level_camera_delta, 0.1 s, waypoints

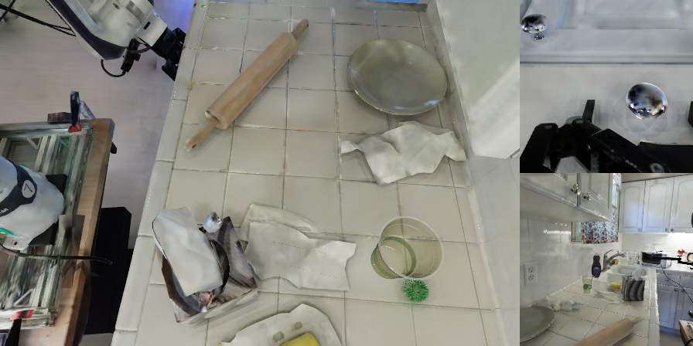R -181 726 690, 56 83 -4, 7 0 100, 88. Camera 595, 0 89 45, 100 0 0

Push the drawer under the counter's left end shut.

R505500501499500499499
